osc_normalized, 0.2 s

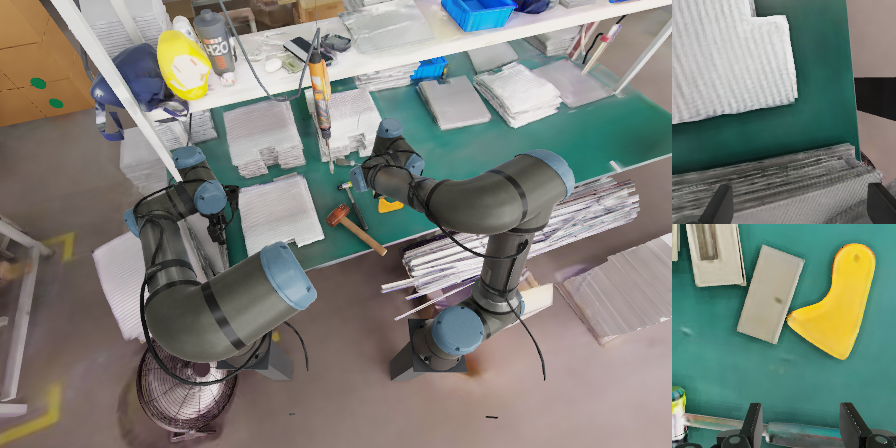R 552 -122 95, -2 7 -100, -89 -46 -1, 54. L 309 389 175, -18 -3 -98, -96 -21 18, 87. Camera -192 -1 1055, 52 2 -85, 1 -100 -1

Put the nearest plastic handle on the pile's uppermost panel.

[0.388, -0.192, -0.167, -0.063, -0.029, 0.085, -0.23, 0.000, 0.000, 0.000, 0.000, 0.000, 0.000, -1.00]
